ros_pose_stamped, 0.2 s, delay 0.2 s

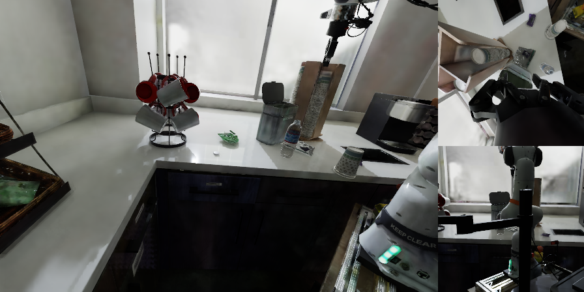R 360 451 450, 22 7 -97, -90 -36 -23, 69. Camera -655 160 392, 68 60 -42, 70 -71 11
pose: {position: {x: 0.3603, y: 0.4509, z: 0.4495}, orientation: {x: -0.822, y: 0.557, z: -0.072, w: 0.092}}
gripper: {position: 0.0693}

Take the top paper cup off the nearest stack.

pose: {position: {x: 0.4554, y: 0.4621, z: 0.5065}, orientation: {x: -0.874, y: 0.456, z: -0.108, w: 0.132}}
gripper: {position: 0.0698}
